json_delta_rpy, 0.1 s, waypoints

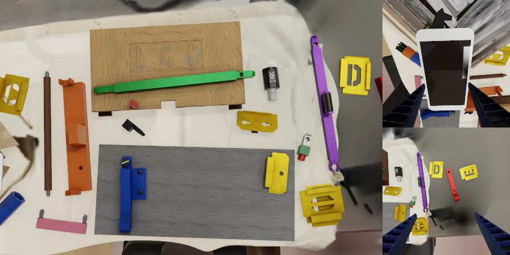R 329 -432 270, 42 0 -91, 0 -100 0, 103. L 278 392 131, 0 -1 -100, 100 -1 0, 78. Camera 304 1 749, 10 -3 -100, 0 -100 3

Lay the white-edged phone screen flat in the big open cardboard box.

{"right": {"position": {"x": 0.1, "y": 0.0, "z": 0.2}, "rotation": {"roll": -0.1, "pitch": 0.0, "yaw": 0.0}}, "left": {"position": {"x": 3.1, "y": 36.8, "z": -0.6}, "rotation": {"roll": 0.5, "pitch": 0.0, "yaw": 9.7}, "grip": 0.35}}
